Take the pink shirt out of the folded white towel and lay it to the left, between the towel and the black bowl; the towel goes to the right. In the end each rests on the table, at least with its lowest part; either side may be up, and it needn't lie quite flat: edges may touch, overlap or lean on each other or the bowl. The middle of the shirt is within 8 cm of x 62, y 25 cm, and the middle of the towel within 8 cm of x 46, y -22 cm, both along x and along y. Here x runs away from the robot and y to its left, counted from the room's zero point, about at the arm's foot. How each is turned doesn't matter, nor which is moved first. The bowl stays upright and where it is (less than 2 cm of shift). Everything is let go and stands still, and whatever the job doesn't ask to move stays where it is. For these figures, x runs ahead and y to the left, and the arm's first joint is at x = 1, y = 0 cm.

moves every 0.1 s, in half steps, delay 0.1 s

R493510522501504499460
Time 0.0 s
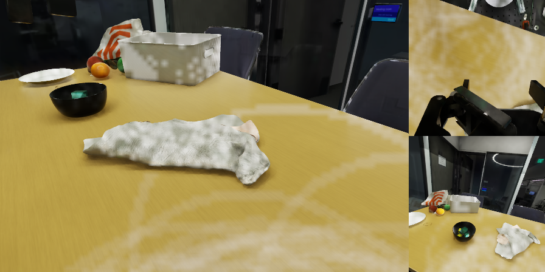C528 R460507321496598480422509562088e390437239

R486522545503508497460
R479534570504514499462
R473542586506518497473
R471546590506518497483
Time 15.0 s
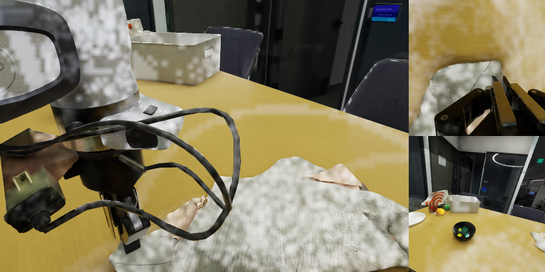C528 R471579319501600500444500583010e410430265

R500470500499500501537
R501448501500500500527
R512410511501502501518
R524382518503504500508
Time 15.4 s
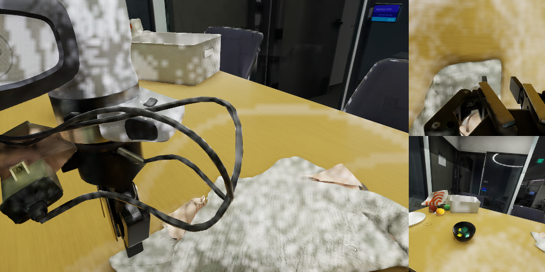C528 R471575319500600499444501583043e407430262

R528392523503520500500
R527416524503536500500
R524446524503550503500
R525464525501554504500
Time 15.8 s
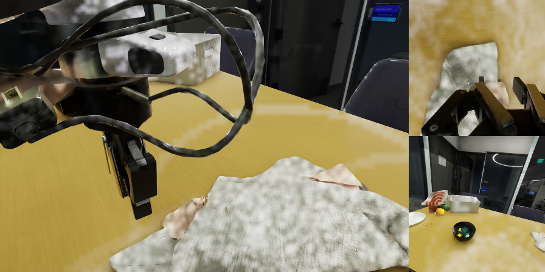C528 R475560321502600500453501588047e398432256

R531472531501556504500
R536476535501558504500
R540480539500558506500
R539484538500552506500
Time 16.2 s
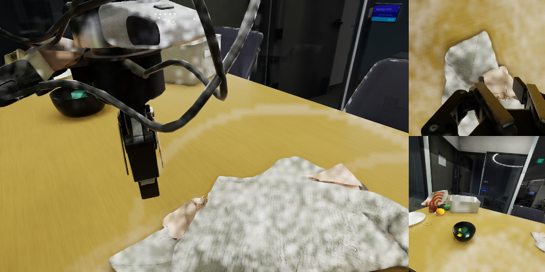C528 R480554324503600500478500598047e397432257

R532490536501542507500
R527494533501536507500
R522496531501532507500
R520496528501528507500
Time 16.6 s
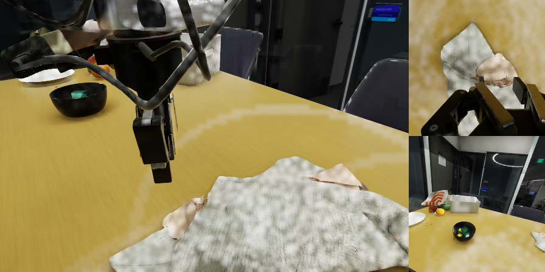C528 R485552327503600500498500600047e400431261

R516498526501526507500
R513500523501522507500
R513500523501520507500
R513500523500520506500
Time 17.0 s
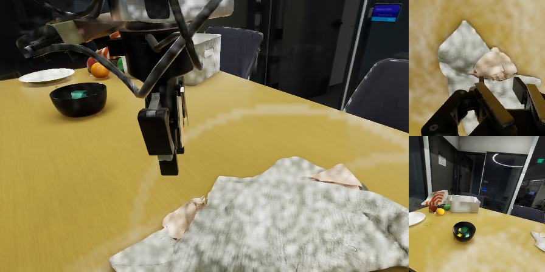C528 R488550328503600500509500600047e402431263

R512500522500518506500
R507502520500514506500
R503504516501508507500
R501506516501506507500
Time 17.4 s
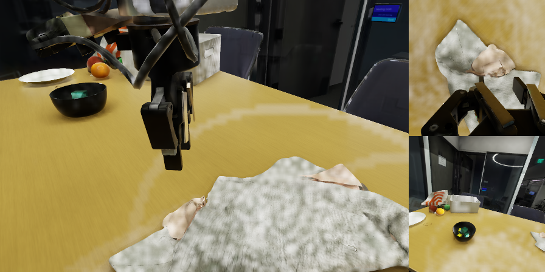C528 R489549330503600500516500599047e403431264

R499506514500504506500
R499506514500504506500
R499506514500504506500
R499506511501504504500
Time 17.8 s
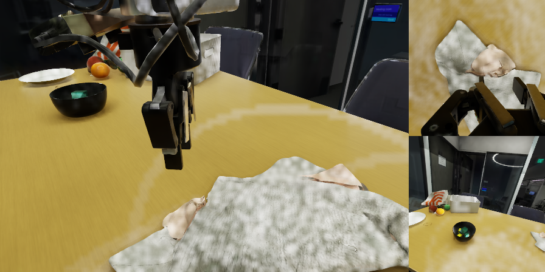C528 R489549330502600500517500599047e403430264

R500506508
R500504506
hold
hold
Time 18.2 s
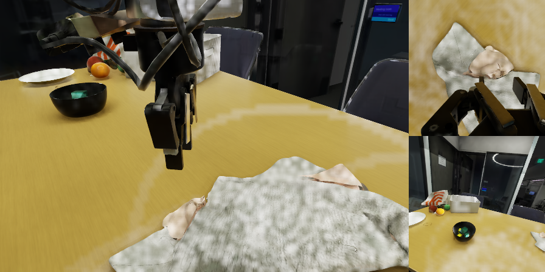C528 R489550331500600500518500598047e405430266

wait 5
R497518503500498492500
R496536504498496483500
R495566507496494471500
R494588505494490463500
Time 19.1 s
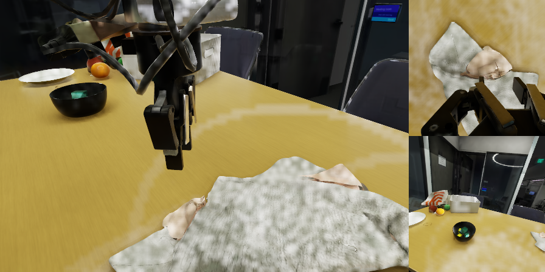C528 R489552333504600500518500598047e406430266

R496586501495490467500
R499584499496492471500
R506574497498494477500
R510564496500494482500
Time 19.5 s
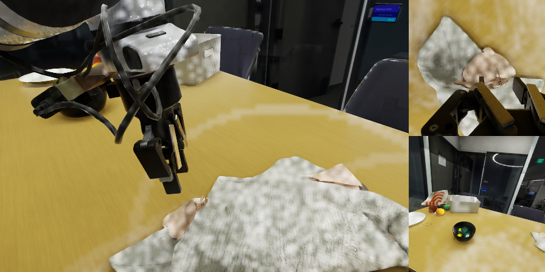C528 R488562334518598497515501599047e407430270

R510556499501496489500
R510548499502496496500
R510540502
R508534503
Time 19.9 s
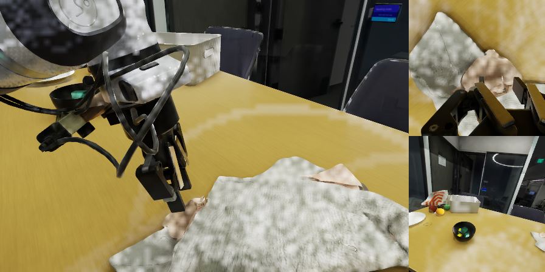C528 R489571333525597495514501599047e412431275

R510530505
R509528508
R509526508
R509526508
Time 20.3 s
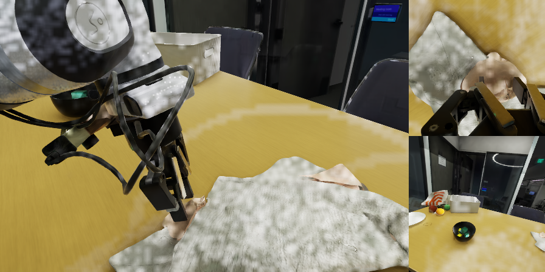C528 R489575332525597495514501599047e416431276

R508520509
R507516507
R504514507
R503512506
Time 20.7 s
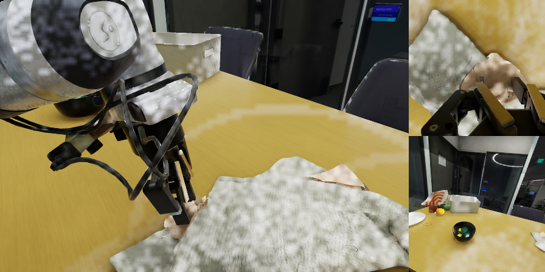C528 R490576333525597495514501599047e419431277

R503510506
R503510506
R501510504
R500508503
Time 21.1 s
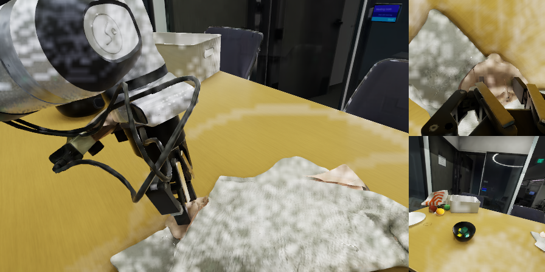C528 R491577333526597496513500599047e420432277

R499506501
hold
hold
hold
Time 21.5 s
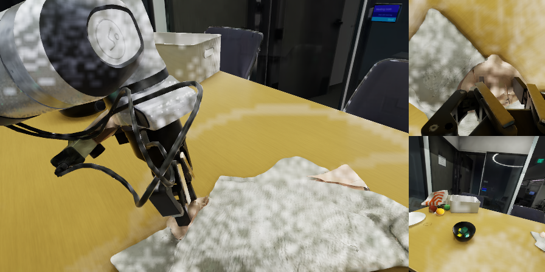C528 R491577333525597497512500599047e421432278

hold
hold
R500500500500500500460
R500500500500500500460
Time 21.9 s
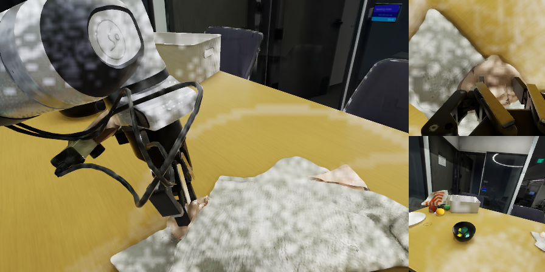C528 R491578333525597497512500599046e421432278

R500500500500500500460
R500500500500500500466
R500498500500500500476
R500498500499500499486
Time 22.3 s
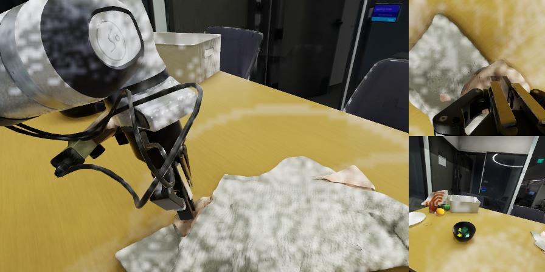C528 R490578333525597497512500599012e421432278

R500498500499500499491
R500498500499500499491
R501496499500500500491
hold
